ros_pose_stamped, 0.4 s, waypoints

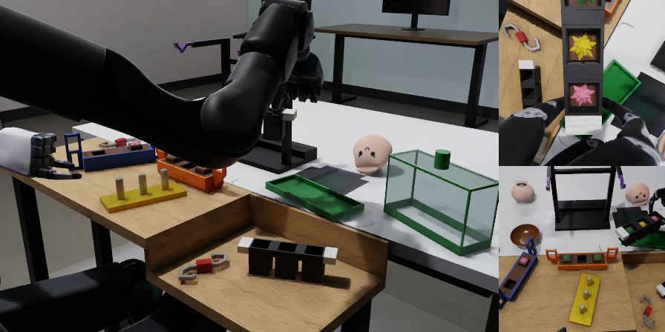R 543 -196 177, -10 17 -98, 87 49 0, 35, tips -3 92 169, -5 145 185, -15 93 120, -33 96 122, -55 97 119. L 249 46 89, 90 -25 -35, -27 -96 0, 50, tips -1 103 160, -1 176 166, 8 104 106, 27 105 107, 46 109 110. Camera -155 -801 418, 67 66 -34, 70 -72 -1
right_pose: {position: {x: 0.5427, y: -0.1962, z: 0.1769}, orientation: {x: -0.502, y: -0.860, z: -0.048, w: 0.085}}
right_gripper: {position: 0.0345}
right_thumb: {thumb_x: -0.0035, thumb_y: 0.0919, thumb_z: 0.1692}
right_index: {index_x: -0.0045, index_y: 0.1447, index_z: 0.1854}
right_middle: {middle_x: -0.0155, middle_y: 0.0928, middle_z: 0.1197}
right_ring: {ring_x: -0.0333, ring_y: 0.0956, ring_z: 0.1221}
right_little: {little_x: -0.0547, little_y: 0.0965, little_z: 0.1194}
left_pose: {position: {x: 0.2489, y: 0.0460, z: 0.0888}, orientation: {x: 0.814, y: -0.110, z: 0.566, w: 0.078}}
left_gripper: {position: 0.0500}
left_thumb: {thumb_x: -0.0012, thumb_y: 0.1032, thumb_z: 0.1603}
left_index: {index_x: -0.0012, index_y: 0.1756, index_z: 0.1663}
left_middle: {middle_x: 0.0084, middle_y: 0.1038, middle_z: 0.1062}
left_ring: {ring_x: 0.0271, ring_y: 0.1049, ring_z: 0.1069}
left_little: {little_x: 0.0457, little_y: 0.1094, little_z: 0.1096}

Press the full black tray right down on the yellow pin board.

right_pose: {position: {x: 0.4741, y: -0.0943, z: 0.1545}, orientation: {x: -0.284, y: -0.955, z: -0.018, w: 0.083}}
right_gripper: {position: 0.0000}
right_index: {index_x: -0.0045, index_y: 0.1445, index_z: 0.1854}
left_pose: {position: {x: 0.2489, y: 0.0460, z: 0.0888}, orientation: {x: 0.814, y: -0.110, z: 0.565, w: 0.078}}
left_gripper: {position: 0.0544}
left_thumb: {thumb_x: -0.0011, thumb_y: 0.1040, thumb_z: 0.1601}
